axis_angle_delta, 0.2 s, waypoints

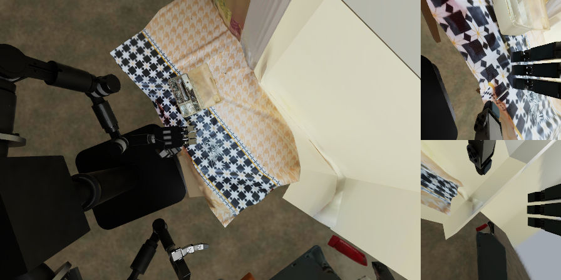R 344 -468 196, 92 0 -39, -1 100 -3, 114, tips -112 -40 144, -161 -174 131, -136 -196 131, -109 -214 123. L 405 45 9, 12 -4 -99, 93 36 9, 59, tips -113 58 136, -121 127 131, -96 146 130, -70 164 129. Camera 519 -35 1200, 2 4 -100, 93 -37 0

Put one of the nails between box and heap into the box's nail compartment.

right position: 0.0 0.0 0.0; rotation: -0.95 0.27 -0.15 0.1; index: 0.1 0.1 0.0; middle: 0.1 0.1 0.0; ring: 0.0 0.0 0.0
left position: 0.0 0.0 -0.2; rotation: -0.29 -0.63 0.72 0.5; gripper: 5.9; thumb: 0.0 0.0 0.0; index: 0.0 0.0 0.1; middle: 0.0 0.0 0.1; ring: 0.0 -0.1 0.0
